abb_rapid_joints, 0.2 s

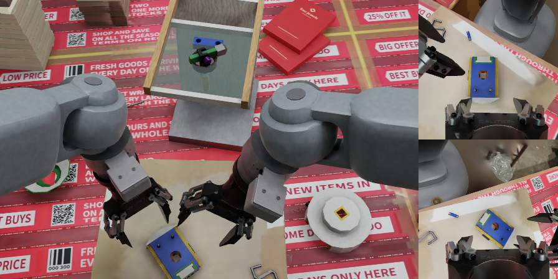R joints 53 52 -88 107 24 13 -52, 382 10 108, -10 45 -89, 40 84 38, 79. L joints -60 -61 105 -95 -33 -17 62, 410 101 62, -23 -14 -96, -49 87 -1, 74. Camera 126 24 840, 51 -6 -86, -11 -99 0
T_ROB_R: MoveAbsJ [52.8,51.6,-88.0,106.9,24.1,13.0,-51.8], vmax, fine, tool0;
T_ROB_R: g_MoveTo 78.8;
T_ROB_L: MoveAbsJ [-59.8,-61.0,105.1,-94.6,-33.3,-17.2,61.7], vmax, fine, tool0;
T_ROB_L: g_MoveTo 74.1;

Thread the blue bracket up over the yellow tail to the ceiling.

T_ROB_R: MoveAbsJ [55.9,57.1,-87.1,111.3,12.7,13.6,-50.8], vmax, fine, tool0;
T_ROB_L: MoveAbsJ [-60.9,-59.7,105.3,-94.3,-33.6,-18.4,63.0], vmax, fine, tool0;
